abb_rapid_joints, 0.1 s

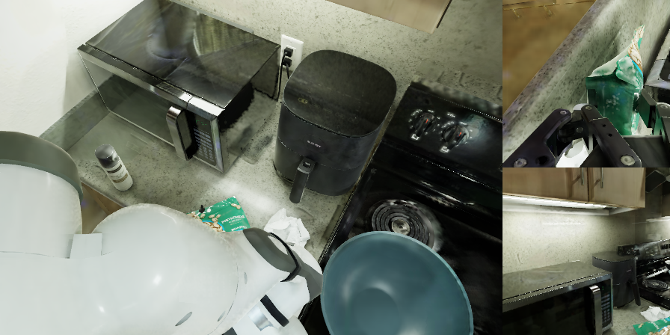R joints -23 -4 -27 -168 66 125 -69, 277 -78 87, 48 62 -62, 39 48 79, 44. Camera 62 -237 900, 48 25 -84, 46 -89 0
MoveAbsJ [-22.7,-4.0,-27.4,-168.0,65.7,124.7,-69.0], vmax, fine, tool0;
g_MoveTo 43.8;

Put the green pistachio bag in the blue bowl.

MoveAbsJ [-24.1,-16.7,-25.7,-168.6,55.2,128.1,-52.6], vmax, fine, tool0;
g_MoveTo 6.4;
